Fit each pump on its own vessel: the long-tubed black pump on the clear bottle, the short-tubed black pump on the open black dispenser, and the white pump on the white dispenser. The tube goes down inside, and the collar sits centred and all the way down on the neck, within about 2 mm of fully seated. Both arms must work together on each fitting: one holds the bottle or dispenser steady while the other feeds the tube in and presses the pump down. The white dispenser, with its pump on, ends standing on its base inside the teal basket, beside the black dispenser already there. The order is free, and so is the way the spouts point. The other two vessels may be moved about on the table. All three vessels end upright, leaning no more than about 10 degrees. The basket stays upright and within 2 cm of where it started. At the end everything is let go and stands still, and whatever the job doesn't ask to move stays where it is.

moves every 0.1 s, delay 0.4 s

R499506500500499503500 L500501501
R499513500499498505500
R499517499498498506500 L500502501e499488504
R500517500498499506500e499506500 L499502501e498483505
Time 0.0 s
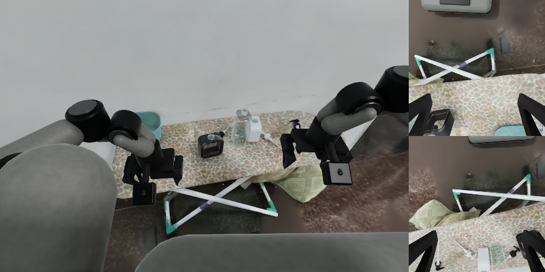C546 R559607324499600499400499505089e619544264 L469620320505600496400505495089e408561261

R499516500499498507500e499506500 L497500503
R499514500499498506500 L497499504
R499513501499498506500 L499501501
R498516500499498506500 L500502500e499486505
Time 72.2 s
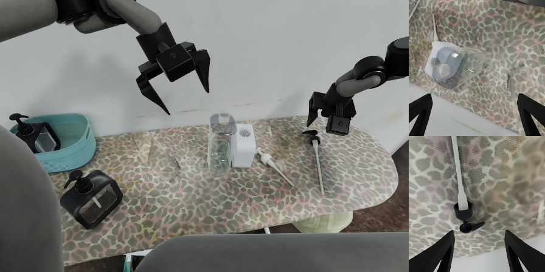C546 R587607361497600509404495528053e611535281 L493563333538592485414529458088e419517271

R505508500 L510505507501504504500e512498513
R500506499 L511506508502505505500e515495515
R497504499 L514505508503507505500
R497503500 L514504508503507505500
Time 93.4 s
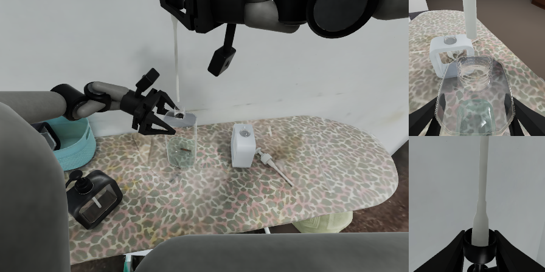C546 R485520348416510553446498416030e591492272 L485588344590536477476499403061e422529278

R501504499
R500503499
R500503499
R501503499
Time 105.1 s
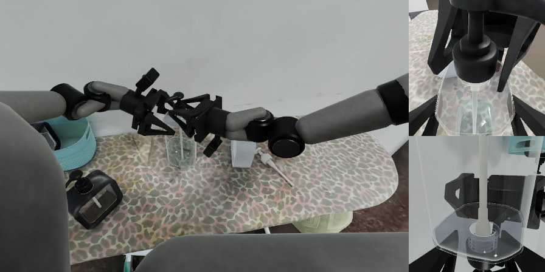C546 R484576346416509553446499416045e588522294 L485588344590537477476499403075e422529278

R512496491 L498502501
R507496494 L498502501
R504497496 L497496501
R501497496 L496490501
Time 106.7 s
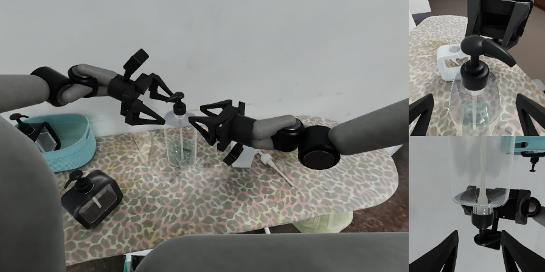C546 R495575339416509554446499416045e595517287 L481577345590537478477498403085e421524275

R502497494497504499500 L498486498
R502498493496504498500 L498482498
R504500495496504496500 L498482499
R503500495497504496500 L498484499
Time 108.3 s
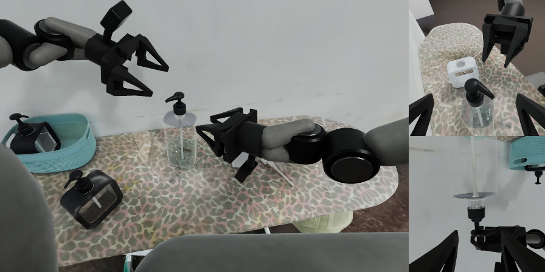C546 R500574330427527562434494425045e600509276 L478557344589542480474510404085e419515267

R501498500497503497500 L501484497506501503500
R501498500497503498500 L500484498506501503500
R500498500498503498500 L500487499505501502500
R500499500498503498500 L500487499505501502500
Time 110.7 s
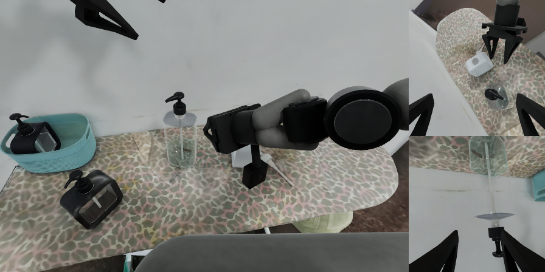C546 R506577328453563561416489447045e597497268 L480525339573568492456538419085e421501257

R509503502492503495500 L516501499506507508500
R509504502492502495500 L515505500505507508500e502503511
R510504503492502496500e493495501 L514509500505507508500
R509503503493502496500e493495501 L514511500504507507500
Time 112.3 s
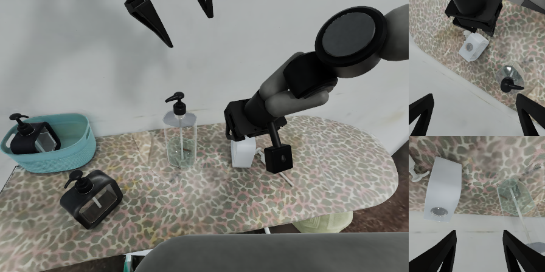C546 R519581329476590536408490462049e593493269 L496532340544590495424534445085e427500268

R506504501495499498500 L509512504502504503500
R506504502496499498500 L510514503502504503500
R506504501495500498500 L511515503502504503500e509499508
R504504500495500499500 L508512503501503503500e509497506
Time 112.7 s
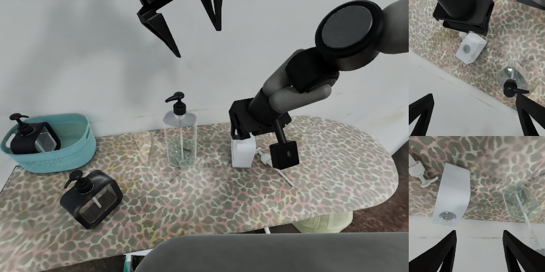C546 R523583330479593531407491463049e593493270 L499536340540592494420531449085e429500270

R504503502496499499506 L508509504502503503500
R506505501496498499506 L509507504503504503500
R506505501496498498500 L510511504502504503500
R507505501496498498500 L510513504501504503500
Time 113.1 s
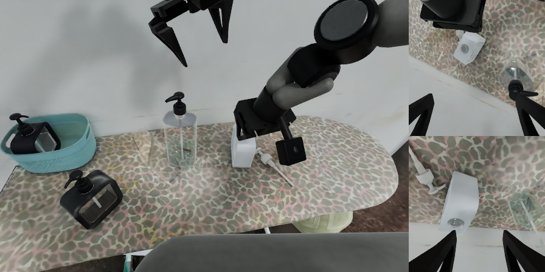C546 R526584330482595525407492463049e592494272 L502542341535593493416528453085e430501273

R507504502496498498500e501507508 L508515504501503503500
R507504502495499498500 L508516504501503503500
R508505502495499498500 L509515504501504503500
R509506503496499498500 L509513503501504502500
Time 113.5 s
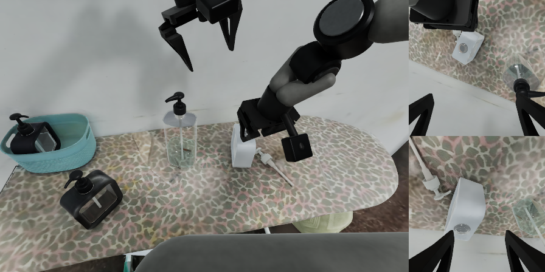C546 R529585330484597519408492462054e592494274 L505545342530595495413526458085e433501276

R507505502496498498500 L508514503501503502500e510499507
R507505502496497498500 L507514504501503503500e511499507
R507504502497497498500 L508513504501504503500
R507505502496497498500 L511510504502505502500
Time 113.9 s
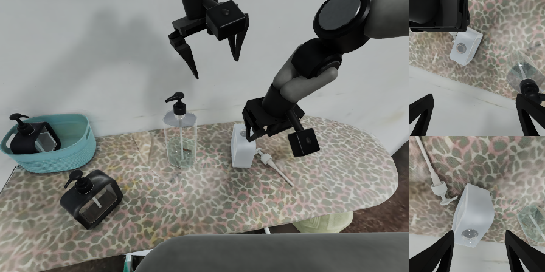C546 R533586331487598513408493461054e592496276 L507550344526596495410522463085e435502280

R508505502496497498500 L509512504501504503500
R507505503496497499500 L509513504501504503500
R507505501496497499500 L508514504501504503500
R507504502497498498500 L507513503501504503500
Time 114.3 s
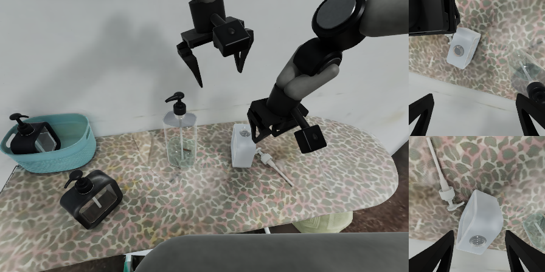C546 R537588332490599507409494459054e591497278 L510556344522597494407519468085e438502283

R507505502497497498500 L507514503501504503496e512501508
R507504503497496498500 L508515503500504503500e513501508
R507505502496497498500 L509514504501504503500
R507505501496497498500 L511511504502505502500
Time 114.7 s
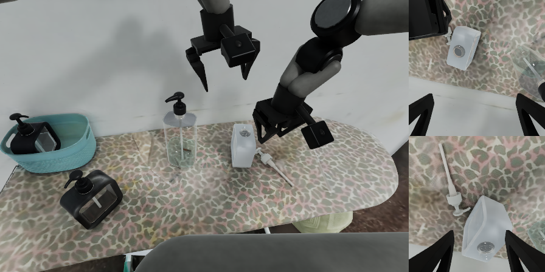C546 R541589332493600502410494456054e590499281 L513560346518598495405516473085e441504287

R507505502497496498500 L510512504501505502500
R508505502497496498500 L509514504500504503500
R508506501496496498500 L508514504501504503500
R506505501497497499500 L507512502501504503500
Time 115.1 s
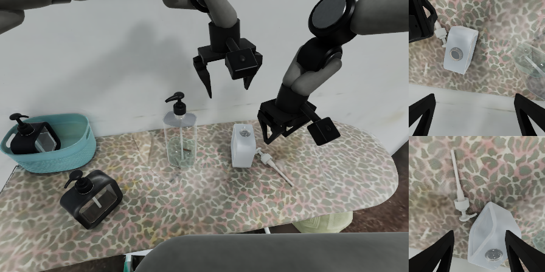C546 R544590333496600497412496453054e590501283 L515566347513599494403511478081e445505290

R507505502498498499500 L506512503500505503500
R510505502498498499500 L507512503500505503500e515502507
R513507503 L507514503500505504500e517502508
R513507502498498499500 L509513503501506504500
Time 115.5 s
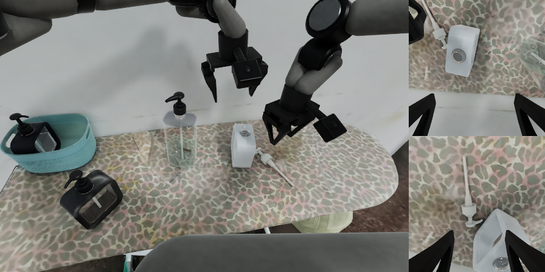C546 R548592334500600493414496448054e589503285 L518571348509599495402508484081e449508293

R515507502 L511511504502506503500
R513506502498499499500 L509512503501505503500
R512505501 L507511503500504502500
R510505501 L507509503500503502500
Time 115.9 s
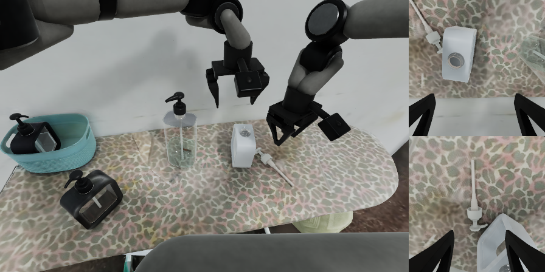C546 R552593335502600491416497445054e590506286 L520576349504600494401503491081e453509296

R509504501 L507507502e512500503
R508504500e500499498 L507507502501502501500e512499502
R507504500e498497498 L507506502
R507503502 L507504502
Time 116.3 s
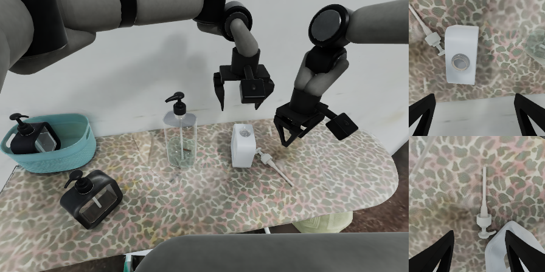C546 R557595336504599490417498444054e592508287 L523580350501600494400501497081e457511299

R504501504 L506505502500501501500
R504501504 L505505503
R504502503 L505506502
R503503502e497498499 L504505501
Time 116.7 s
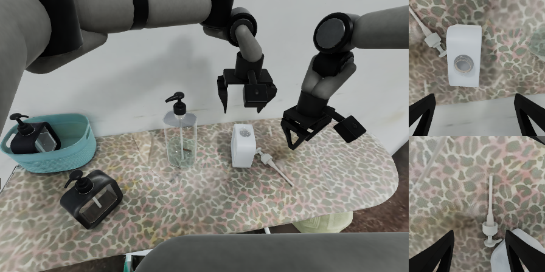C546 R561597335504599488417497444054e593509286 L525583350500600495400500499081e460512300

R503504501e496497499 L503504502
R504502503 L503504502501501501500
R501500504 L503505503e509499501
R502500504 L505505502e510499501
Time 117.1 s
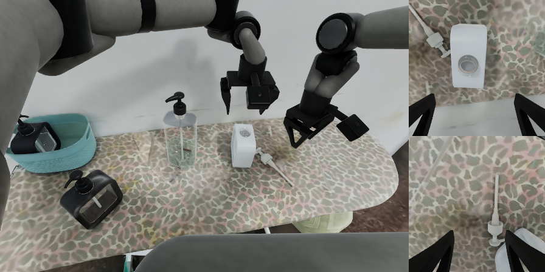C546 R563597336504599489417497444054e594509286 L527585351499600494400499500081e462513301

R503501504 L505504501
R503502503 L507502501500501500500
R503503502 L506502502
R503503502 L505503502
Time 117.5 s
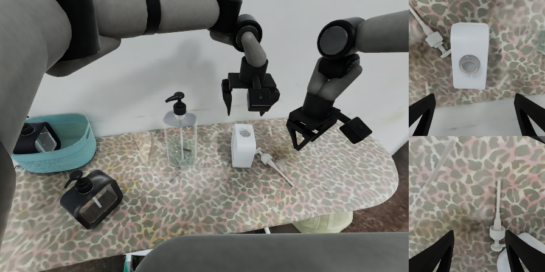C546 R565598335504599488417497444054e594508285 L527587351498600495400498500081e464513301

R501502502 L504503501
R499502502 L502502501
R498502502 L501501502
R498502501 L501500501
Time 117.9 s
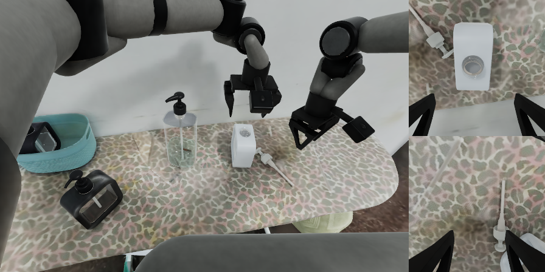C546 R567598336505599489417498444054e594508285 L529588352498600495400498501081e466513302

R498501502
R498501502 L502500501
R499501501 L502500501
hold
hold
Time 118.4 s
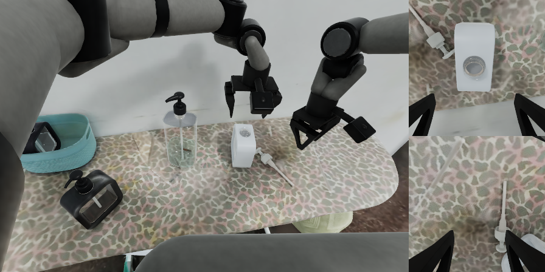C546 R567598336505599489417497444054e594509285 L529588352498600494400498501081e466514302

hold
hold
L499507500500501500500
L499513500
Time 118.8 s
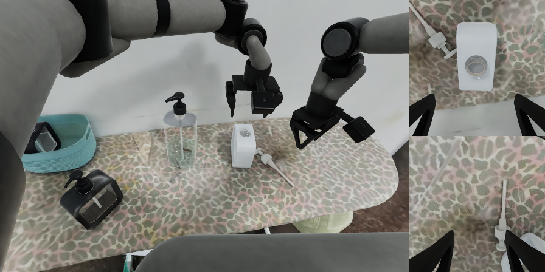C546 R567598337504599489417497444054e594509285 L529588352498600495400498501081e466514302

L500517498
L501517497
L501518497
L501518497
L502518497
L501514497
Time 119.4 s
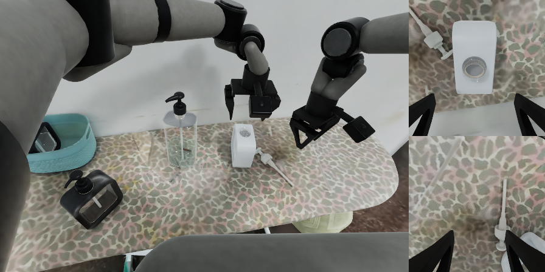C546 R567598337504599489417497444054e595509285 L529592352497600495400497502081e466516303

L501515497
L500516498500501500500
L500519497
L501518497
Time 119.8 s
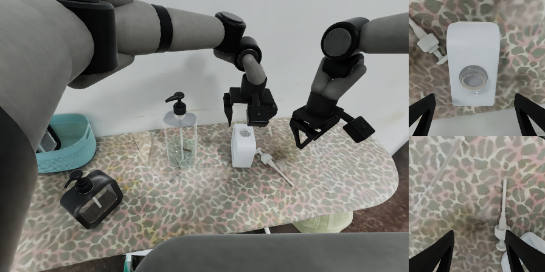C546 R567598337504599489417497444054e595509285 L529597352497600495400497502081e466519304

L501514498
R498507501 L501510499500500499493e497510502
R496513502 L500508499500500499493e496509501
R495516502 L500508498
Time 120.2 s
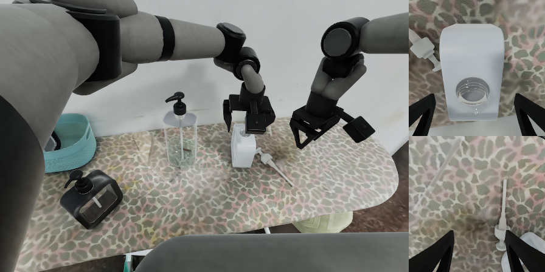C546 R567598337504599489417497444054e595509285 L528603351497600496400497504081e467521304

R494516503 L499507498
R495512503 L499506499
R497511502501506505500 L500504499499500500465
R498510502503513509500 L501503498499500499465
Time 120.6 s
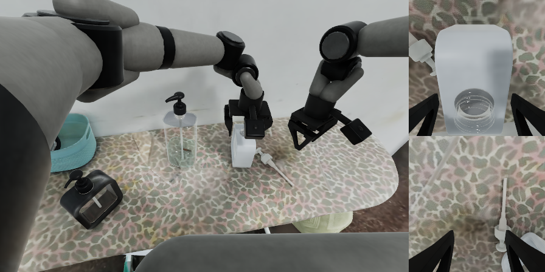C546 R566600337503599489417496444054e594510286 L529606351497600496400497504074e466524305

R502509501503517510500 L501502499500500499478
R504509500503517509500 L500502498500500500490
R502509500503517509500 L501498499500500500490
R502509499502517510500 L501494499500500499490
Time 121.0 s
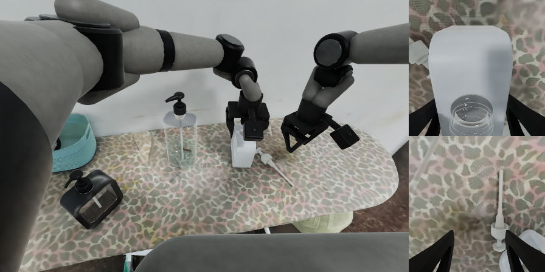C546 R562604339497600491415492448054e594512287 L528607351497600495400497503056e466525305

R499509498502515509500 L499492494500497499490
R499509498502513508500 L496490491500495500490
R499507498501510506500 L495491492500494501490
R498506498500509505500 L493491492500492501490
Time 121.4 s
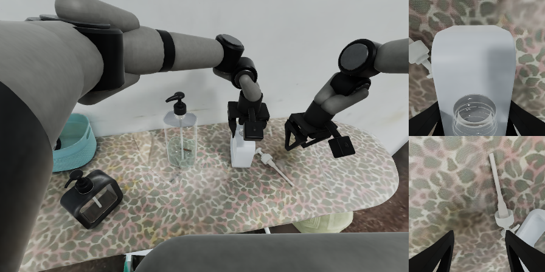C546 R563607340480598499407481470054e600513282 L528607351497600495400497503050e466524305

R496506499500508505500 L492491490501491501490
R495507498501508505500 L491490489501491501490
R496507498501508505500 L492490491500491500490
R492505498499504502500 L493490492500491500490
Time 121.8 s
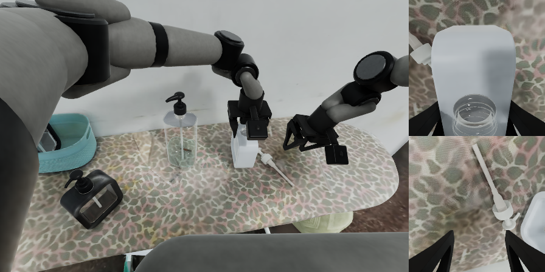C546 R562609341469595506406471486054e603514278 L528604348499600495400499496050e463521303

R489502501 L493491491501491500490
R485500502 L494490490501492500490
R483500502 L495489491500492500490
R484500503500498499500 L495490492500492500490
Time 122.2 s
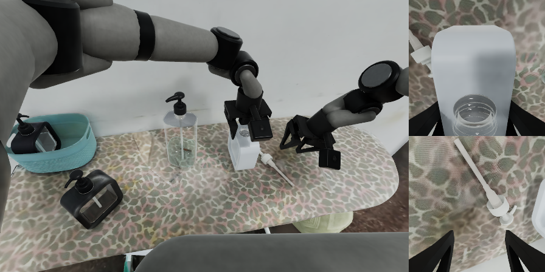C546 R560610341464592511407464495054e605514277 L526600344499600495401498484050e458516300

R486499503499495497500 L493491491500492500490
R488497502499493496500 L493491489500492500490
R490496501498492495500 L494490490501491500490
R494497502498492494500 L494489490501491500490e489493490
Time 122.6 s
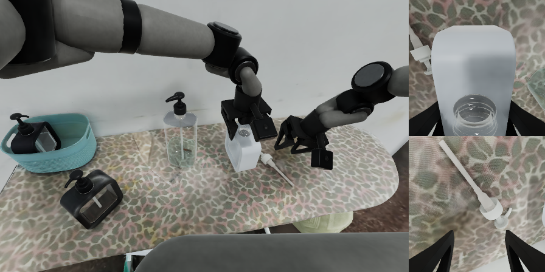C546 R556611342464593510407464497054e604515279 L524596341499600495404498473050e455511297

R495498503499493495500e495504509 L495491492501493500490e490495492
R495498502499492494500e494504509 L494492492500492500490
R496501499497492493500 L494492490500490500490
R495503497496491493500 L494490488500490500490
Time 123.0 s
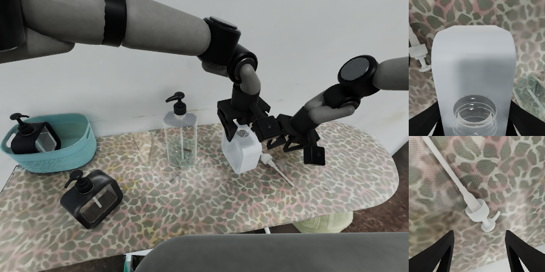C546 R551610342467594505406468489054e601515282 L522593337499600496408497462050e452507293

R495501500498491494500 L493491489500491500490
R495499501498489493500 L494492490501489500490
R495499501498488492500 L494493489501487500490
R494498502498488492500 L495493488500487500490
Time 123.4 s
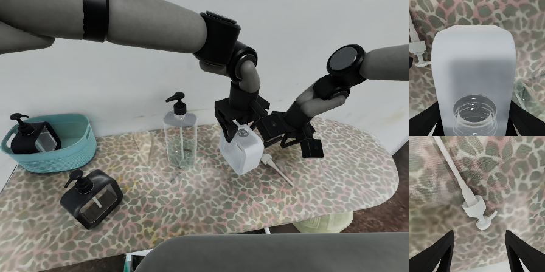C546 R549609343474596501405474480054e598516286 L520589333500600496413498451050e449504290

R495498501498486490500 L495495489501485500490
R496499502497484488500 L495498488501482500490
R494499502497483488500 L496503487501481500490
R493500502497483489500 L497506490501481500490
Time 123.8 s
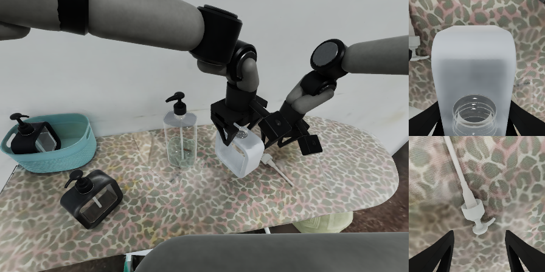C546 R548609343482598494407481468054e593517291 L518586329500600496422497438050e447500286

R495501499497489493500 L499510492501482500490e499508506
R497502498498496498500 L501514493501483500490e501512511
R500502497 L504512493499490499490
R501501498 L505512494499492499490
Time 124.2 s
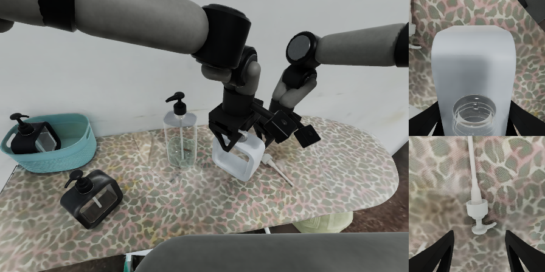C546 R547608344500600490414495449054e586518296 L516586325501600497440498420050e447498284

R501501498e494495500 L505513497500489499490
R501501498e493493500 L505515496500488500490
R501500502 L504515496500488500490
R497498504 L505515498501488499490
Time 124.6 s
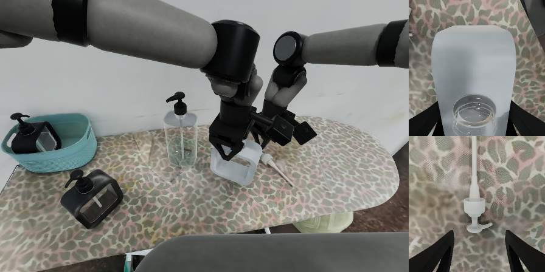C546 R545609344504599489418497443054e583519298 L515590323501600498458499409050e447501287

L504515498500489500490
L503512498499493500490
L503510499500492500490
R501502499e494495499 L502510499501490500490
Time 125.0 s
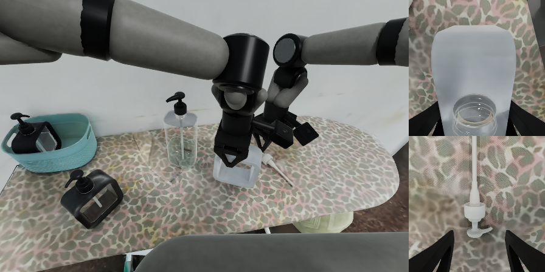C546 R546609343504599487418496443054e582518298 L517595322501600499474500403050e449506291

Re493494500 L503512498500490500490
L502511497499491500490
R499499501 L502509497500491499490
L501508496500490499490
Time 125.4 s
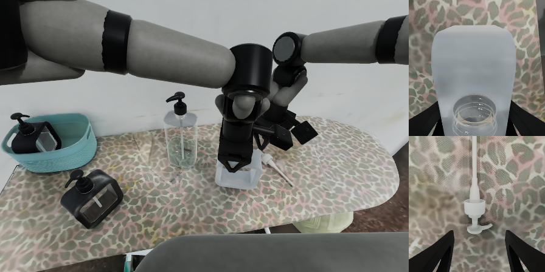C546 R546609344504599488418496443054e581517298 L517599322501600500487500401050e449513295

L500509494500491500490e502512504
L501507494499494500490e506496501
L500504499501495501490
R500502500e494496500 L500501502502495500490
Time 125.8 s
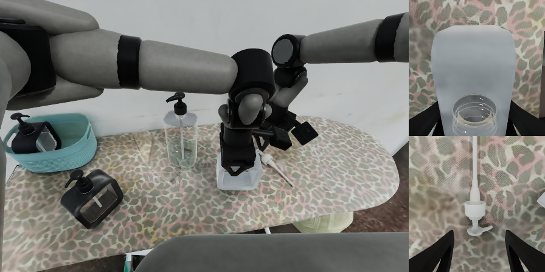C546 R546609344504599488418496443054e580516298 L518603322501600501501501400050e449522299

Re493496500 L500503498500496500490e504492499
L499505498e506485497
L499503503
L501502503
